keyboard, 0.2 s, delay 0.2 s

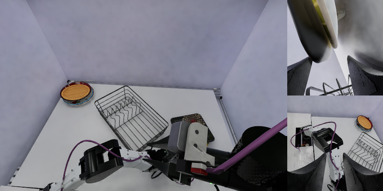R 16 331 132, -94 16 30, 27 -23 94, 30. L 184 752 393, 64 34 69, -36 92 -12, 64. Camera 800, 1 74 68, 100 -1 0

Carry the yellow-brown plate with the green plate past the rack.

L> a8 r26 s9 z2
